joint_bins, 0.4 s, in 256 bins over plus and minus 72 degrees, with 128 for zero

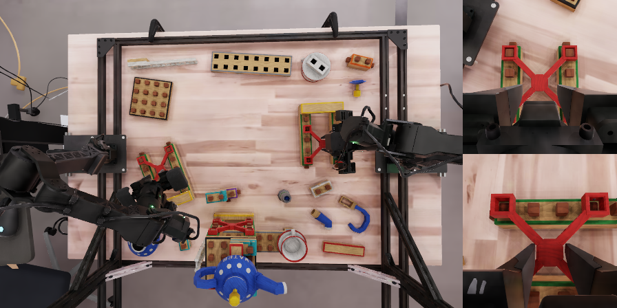R joints -14 57 22 -26 -8 -13, 29 -234 53, -3 50 -87, 100 4 -1, 30. L joints -33 96 62 -80 -17 33, -60 272 96, 45 17 -87, 35 -94 0, 41. Camera -2 8 850, 0 5 -100, 0 -100 -5

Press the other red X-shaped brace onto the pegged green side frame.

128 127 131 124 128 128 42 128 128 128 128 128 128 133
